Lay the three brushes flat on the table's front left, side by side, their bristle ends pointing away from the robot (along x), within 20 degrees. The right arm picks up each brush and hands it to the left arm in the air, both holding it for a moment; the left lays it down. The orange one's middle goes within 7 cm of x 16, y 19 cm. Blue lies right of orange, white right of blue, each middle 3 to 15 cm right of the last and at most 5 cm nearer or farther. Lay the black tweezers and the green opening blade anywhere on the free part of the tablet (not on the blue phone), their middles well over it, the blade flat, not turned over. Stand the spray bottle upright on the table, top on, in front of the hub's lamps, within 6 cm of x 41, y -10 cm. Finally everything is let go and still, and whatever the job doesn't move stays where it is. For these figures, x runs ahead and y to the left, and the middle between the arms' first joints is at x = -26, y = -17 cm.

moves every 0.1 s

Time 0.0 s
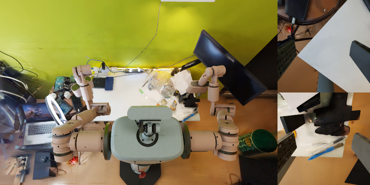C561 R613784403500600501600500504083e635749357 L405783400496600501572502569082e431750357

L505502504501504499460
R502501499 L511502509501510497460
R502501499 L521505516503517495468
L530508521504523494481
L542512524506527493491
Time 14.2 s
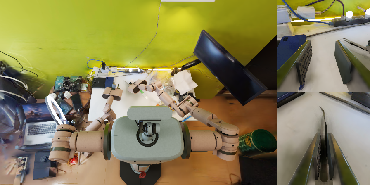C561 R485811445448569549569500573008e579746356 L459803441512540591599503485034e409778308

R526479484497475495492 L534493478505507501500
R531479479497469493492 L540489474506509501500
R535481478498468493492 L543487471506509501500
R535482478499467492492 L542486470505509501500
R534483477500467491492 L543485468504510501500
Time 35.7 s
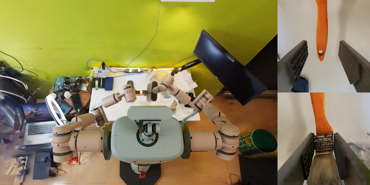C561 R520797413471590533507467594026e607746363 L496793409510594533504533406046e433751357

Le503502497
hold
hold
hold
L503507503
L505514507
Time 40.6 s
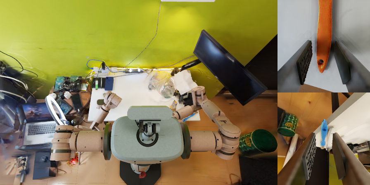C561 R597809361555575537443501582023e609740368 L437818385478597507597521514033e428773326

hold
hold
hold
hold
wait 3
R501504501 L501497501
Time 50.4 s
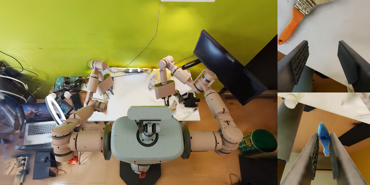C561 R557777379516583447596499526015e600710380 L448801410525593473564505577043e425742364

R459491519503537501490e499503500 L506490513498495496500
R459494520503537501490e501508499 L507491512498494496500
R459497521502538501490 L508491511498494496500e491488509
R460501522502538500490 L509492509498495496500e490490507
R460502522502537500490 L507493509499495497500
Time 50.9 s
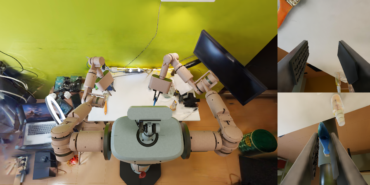C561 R536775389480586454590498457015e601714379 L452797415535590473556503583043e422736369

R460505522502536500490 L508493508499494497500
R460508523501536499490 L510493507499494497500
R460512523501537499490 L512493507498494497500
R461514523501536499490e497525491 L514494507498494497500
R461516523501535499490e492526489 L517494507499492496500e498499501
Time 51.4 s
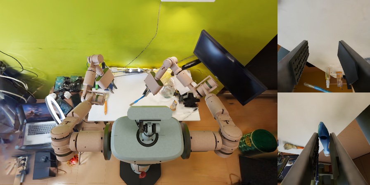C561 R515780402458588478541496409015e602723377 L458794419542587475545503589043e423733370

R461518523501536499490 L519494506499491496500e499504498
R461520522501534499490 L520496504499491497500
R462521521501532499490 L522498503499490497500
R468518517500526500490 L522501500499491497500
R473515512500519500490 L521502499499492498500
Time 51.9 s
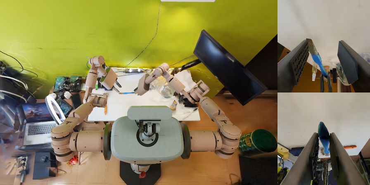C561 R497789413454589504483496401015e593730372 L468793421551584482529504596043e425737368

R481510508500512500490 L515504499499495499500e500509494
R485505504500506500490 L511505498e494508496
R492502502e489503496 L504504498
R497501500e494504496
hold
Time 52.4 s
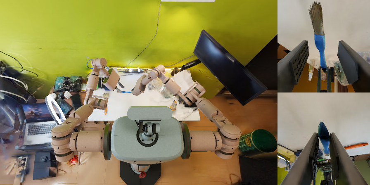C561 R493792415455589508474496403015e588731370 L472794420552584482527504596043e426739366

hold
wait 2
L505505496499496500500
L509511493499492501500
L510514492499494500500
L510513493499497500500e496512492
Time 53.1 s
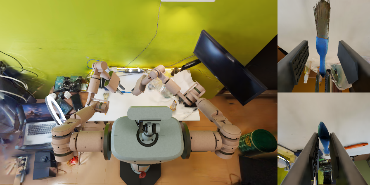C561 R493792415455589508474496403015e588731370 L475798418553584485518506598043e427744363

L507509496e491507497
L503506497
L500503499500501500465
L500501500500500500465
L500500500500500500485
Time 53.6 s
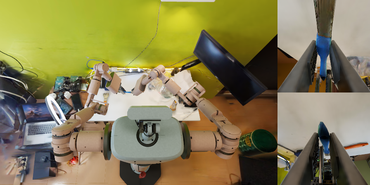C561 R493792415455589508474496403015e588731370 L477800417553584485518506598017e426746362

L500500500500500500492
L500500500500500500492
L500500500500500500492
hold
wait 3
R500499500500500500518
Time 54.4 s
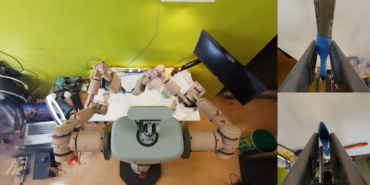C561 R493792415455589508474496403018e588731370 L477800417553584485518506598017e425746362

R500499500500500500518
R504493499500500500510 L495501502
R507487499 L489503503500501500490e484497505
R513484498 L487501505500509503490e483481517
R518484498500502500500 L486499507501517505490
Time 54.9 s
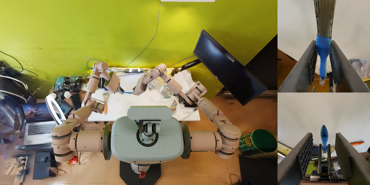C561 R496787413455589508474495403032e592731371 L473801418549585481527506596017e422741366

R533483496499503501494e523514497 L486495507503525507490
R544482493498504501494e530520494 L485495506504531509490
R555484490496505501500 L481498500506535509490
R561484488496503501500 L479499494509536508490
R565487488497501501500e540520489 L475509486509536503490
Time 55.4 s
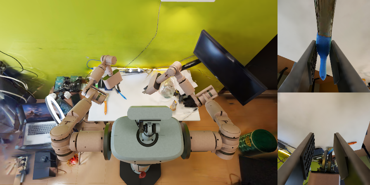C561 R520777409453588506470490405027e609738369 L463801417522593470577502563017e425723376

R565489487e534522485 L472519479508537500490
R564493484497499500500 L474526482504535500490
R565495484497497500500 L480529487502534500490
R565499484498495499500e540508486 L488524496501527500490
R565502483499493498500e537508484 L495521500500521501490
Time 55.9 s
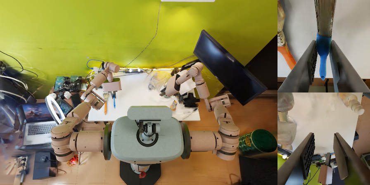C561 R549774402453588501475487404027e627744363 L454812411506595468599498512017e423731372

R564506482499491497500 L499516502500512502490
R564510482499489496500 L501513501500504501490
R563515482500487495500 L501509500e502493503
R562518482501485494500 L500506500e500494503
R560523482501483493500 L499502501500500500514
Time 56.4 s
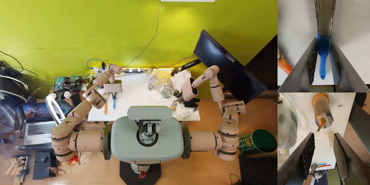C561 R584780393461592490502490400027e650743354 L454818412502595468600499502020e427727374

R559527483502481493500 L499500500500500500514
R556532483503480493500 L500500500500500500507
R553535484504480492500
R550539486505479492500
R547542488506479492500
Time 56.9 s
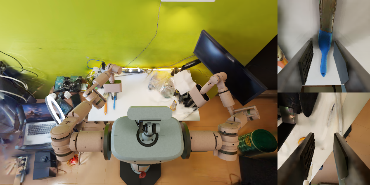C561 R608795387476596487536496407027e664741344 L454818412502595468600499502030e427727374

R538540490505483494500
R531537492505486495500
R520528495503491496500
R512521496501495497500 Le497495503
R504511499 Le497495503
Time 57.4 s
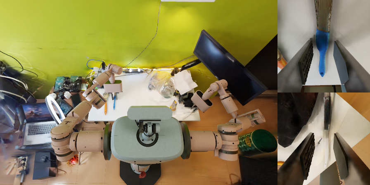C561 R621812384487599490556499417027e670741335 L454818412502595468600499501030e426726375

R502503499
hold
hold
hold
hold
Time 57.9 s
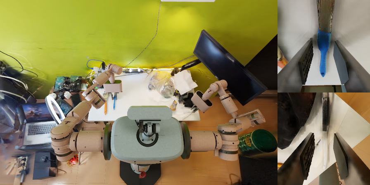C561 R622813384487599490557499418027e670741335 L454818412502595468600499501030e426726375

hold
hold
R500506499500501500500
R501511498
R501512498500501500500
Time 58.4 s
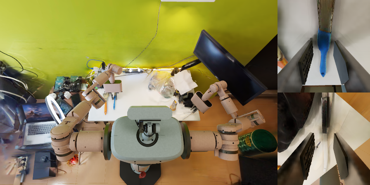C561 R622815384487599491556500417027e670742334 L454818412501595468600499501030e426726375

R501511498
R500508499
R500505499
R500503500500501501473
R500501500500500500473
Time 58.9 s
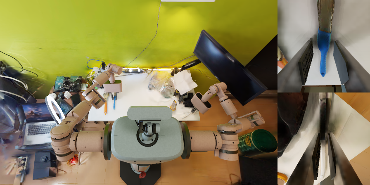C561 R622818383487599491555500416010e670743332 L454818412501595468600499501030e426726375

R500500499500500500490
R500500500500500500490
R501500500500500500490
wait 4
R498494500
R497487500
R486476497497504501490 L500495500
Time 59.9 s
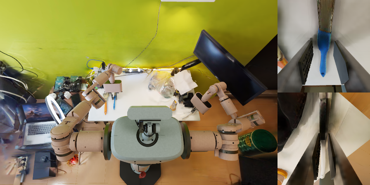C561 R621815382487598489554498416010e669743334 L454818412501595468600499502030e425726375

R475468496494508501490 L500490500
R460462496493510502490 L502482500501503500500
R450459496494511503490 L502477500501505500500
R444459498495510503490 L506473499503513499500
R442462499496510502490 L510471497505519499500
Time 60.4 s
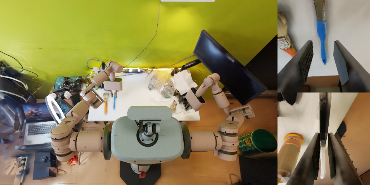C561 R599796379481596481535488407010e657744347 L456807412498596471599499489030e422726375

R438465502498509502490 L514471497507524498500
R437468504500508502490 L516474495507526497500
R435473507502508500490 L517477494507527497500
R434477509503507499490 L518479493506528498500
R433483512504505499490 L520483492506528498500
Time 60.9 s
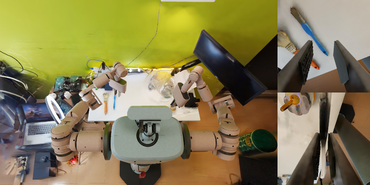C561 R571783381478596485519489403010e634745361 L463796409492598484585498448030e420727375

R433488515504505498490 L522484492506528497500
R433495518505505497490 L522487491505528497500e512510495
R433500520506504496490 L522489490505528498500e515512493
R435507522507503496490 L525493489504527498500
R436511524507503495490 L526494490504528498500
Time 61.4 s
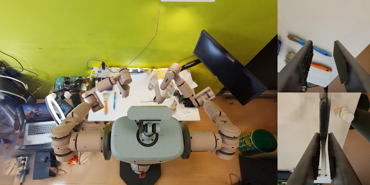C561 R535783392484599497509498400010e602738368 L475789405492600499544503410030e425730373

R441516525507503495490 L523496491504526498500
R443519525507503495490 L522498492504524498500e512513492
R455518520505502496490 L518502494503519498500e513517489
R464515514504501497490 L516505494502515498500
R476509508502501498490 L510507496501510499500
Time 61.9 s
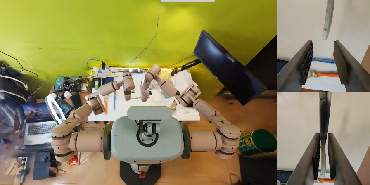C561 R512792402491599506504507400010e580731367 L484789402496600507509507401030e429734371

R483504504 L506508498501506500500
R491501502 L502505499500503500500e506510493
R497500500 L500502500e505509494
L502501499
hold
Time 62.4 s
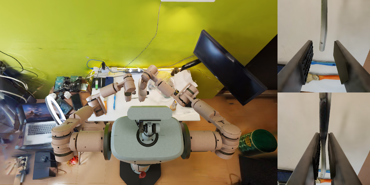C561 R509793402492599507504507400010e576729366 L486791402497600507504508400030e430737369

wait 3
L501506501501503500500
L502512502501506500500
L501514502500505501500
L500513502500503501500e506512491
L500510501e507514489
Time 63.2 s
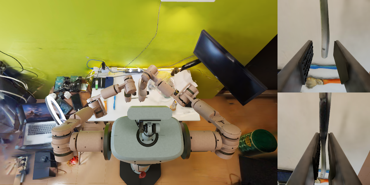C561 R509793402492599507504507400010e576729366 L486796403497600509497509400030e431739367

L501507499
L500503499500500500470
L500501500500500500470
L500501500500500500491
L500500500500500500492
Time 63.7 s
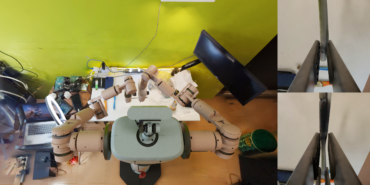C561 R509793402492599507503507400010e576729366 L486797403497600509498509400009e432741366

L500500500500500500492
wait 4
R500499500501500500517
R500499500501500500517
R501492500500500500509 L493501500
R501485499 L486502500501498500492
R503484499501495500500 L483509498503489502492e498519486
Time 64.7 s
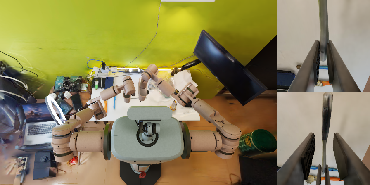C561 R509789402492599507506508400026e577728367 L483798403496599510500510400009e430743364

R505486500501491499500 L482515495505480504492e505525480
R511489501501481498530e514489511 L480522489504470504492
R514490502502473498530e519489513 L478526487502464504492
R518492504503468498511 L476525486499461502492
R518494505503464498500 L477522485497460500492
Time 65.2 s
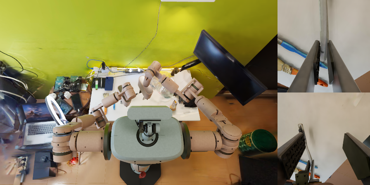C561 R515784402491599506551510415055e584724372 L471809398484598507557515419009e433754354

R519495505504463497500 L482517486496460498492
R519495505505463497500 L488513486495459497492
R518496505505463498500 L497508488496459496492
R518497505505463499500 L504504490497460495492e504504494
R519497505505463499500 L509504493498468496492e500501498
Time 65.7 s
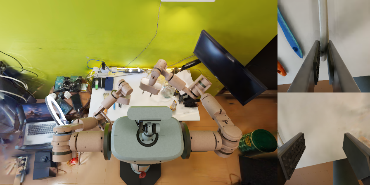C561 R522782404489599508593513464055e594721376 L468814392490599491596507474009e436758349

R519497505506463499500 L510505496499476498492
R518498504507463500500 L507508498500486499492
R518499503506463501500e531504500 L505511498500494499492
R519499502506463502500e533506499 L502510499e486498507
R518500500506464503500 L500507500e482496511
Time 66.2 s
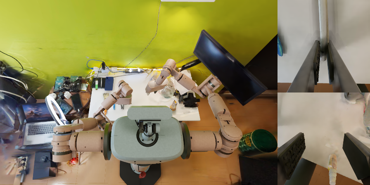C561 R531781406481598509592514537055e609721378 L473818390496599488600504498009e436759348

R518500499507464504500 L496503502
R518501499507464505500 L498501501
R519502497506464506500 L500500500500500500514
R519503495505464506500 L500500500500500500513e489494510
R513503497503481504500 L500500500500500500507e489494510
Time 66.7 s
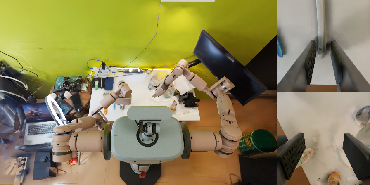C561 R540781405466594503541512590055e628722375 L472819390496599488600504497021e431758350

R506502499e505506496 L497500502
R502501499e499505498
hold
hold
R507502495502484503500
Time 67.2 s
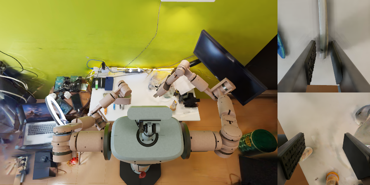C561 R540781405464593502535512593055e631724374 L472819390495599489600504497021e430757351

R514503491504468507500
R519506487503465510500
R519507485502465512500
R520510480500466513500
R519512477499467513500
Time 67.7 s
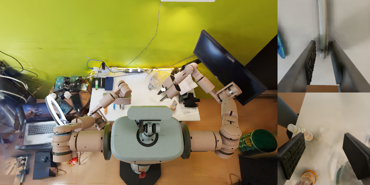C561 R549784397452585478467505594055e639727369 L472819390495599489600504497021e430757351

R516513476498472511500e499516492
R512513475497477510500e495516494
R506513480497485507500
R502512484497492504500
R500507491499496502500
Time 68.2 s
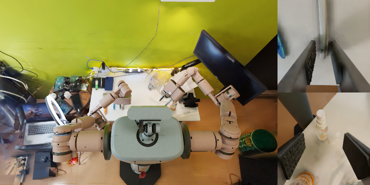C561 R554790388450577461439501579055e638733367 L472819390495599489600504497021e430757352

R500503497
hold
hold
R495508494 L500491500
R490516490 L500483500
R486523486 L500473507498502500500
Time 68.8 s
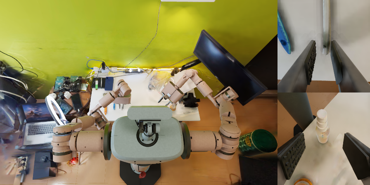C561 R551794386450577461439500579056e638736365 L471815391494599488600505496021e429756353

R484527485 L499466514497504500500e498473527
R485524486 L497468516498505498500e491474527
R487520488 L494474514499505497500
R492513492 L498484505499499498500
R495508495 L506489496500495499500
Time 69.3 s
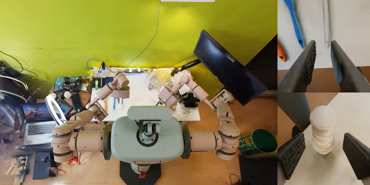C561 R545804380450577460439501579056e635741363 L470802396497599485600502493021e428747362

R498504498500500500463 L506495495e498498502
R499501499500500500463 L503499498e496497503
R500500499500500500484
R500500499500500500490
R500501500500500500490
R500501500500500500490
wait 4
R499494501
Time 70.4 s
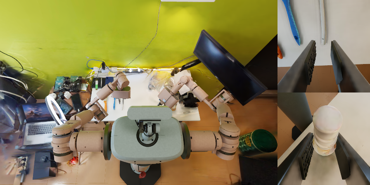C561 R545805380450577461439501579029e634742362 L472801394498599485600501495021e428747362

R499489502500501500490
R492486512500507500490
R486485523500513500490
R477487537501519500490
R471490546501524500490
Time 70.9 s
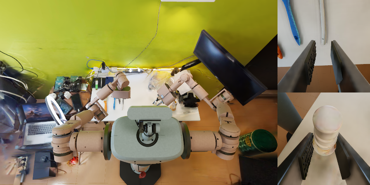C561 R539799388444577469454502589029e634740364 L472801394498599485600501495021e428747362

R467493551501526501490
R466495553501526501490
R466496554501526500490
R465497553501526500490e468505504
R465498553501526501490e464505503
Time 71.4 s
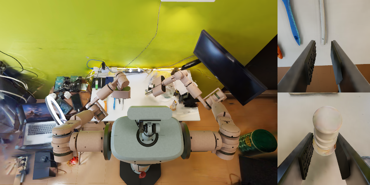C561 R520797419437577504508501600029e621741366 L472801394498599485600501495021e428747362

R464499552501526501490
R465501552501527500490
R464501552501527500490
R464502550501525500490
R465504548502525500490
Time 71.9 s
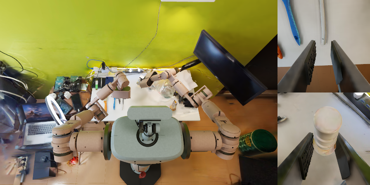C561 R504800446447578534555502583029e599738368 L472801394498599485600501495021e428747362

R470506538501521500490
R475507528501515500490
R485508516500509500490
R490508506500504500490
R496506503
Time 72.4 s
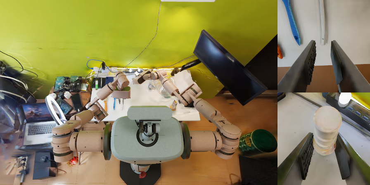C561 R496804457455577545572501570029e580729368 L472801394498599485600501495021e428747362

R498504500
R499502500
hold
R500501499500500500526
R500501499500500500526
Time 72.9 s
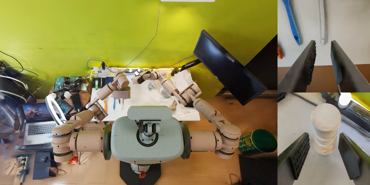C561 R495805457455577545572501570048e579729368 L472801394498599485600501495021e428747362

R500501500500500500512
hold
hold
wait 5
R504492495
R509484491
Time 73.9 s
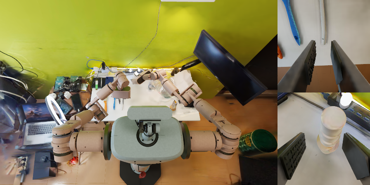C561 R495802455454577545572502570054e582731368 L472801394498599485600501495021e428747362

R517475485
R523468480
R521472483
R516480488
R508491494
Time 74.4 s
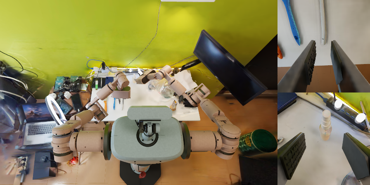C561 R503789448455577545571501570054e597735370 L472801394498599485600501495021e428747362

R503498499
hold
hold
hold
hold
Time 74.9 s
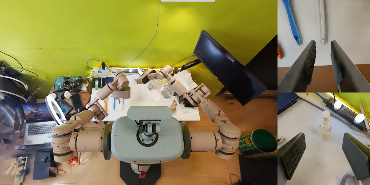C561 R504789448455577545571501570054e598735370 L472801394498599485600501495021e428747362

hold
hold
hold
hold
hold
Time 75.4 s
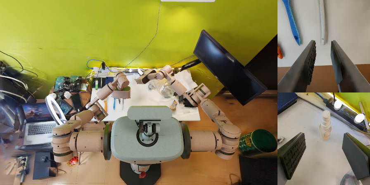C561 R504789448455577545571501570054e598735370 L472801394498599485600501495021e428747362

hold
hold
hold
hold
hold
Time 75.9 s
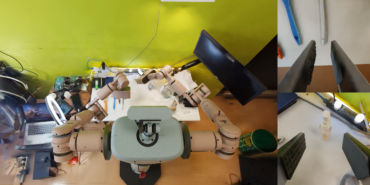C561 R504789448455577545571501570054e598735370 L472801394498599485600501495021e428747362

done
